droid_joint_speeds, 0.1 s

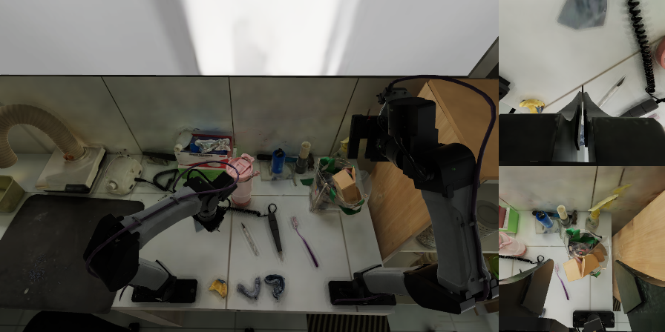R joints 20 76 116 -76 17 11, 276 -254 424, 83 -1 -55, 0 -100 1, 87. L joints -39 82 57 -64 -13 -92, 186 161 97, 16 15 -98, 79 -61 4, 2. Camera -159 34 956, 57 1 -82, 1 -100 -1

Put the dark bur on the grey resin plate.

[0.00, 0.00, 0.00, 0.00, 0.00, 0.00, 0.00, 0.81, 0.35, -0.05, 0.38, -0.01, -0.11, 1.00]
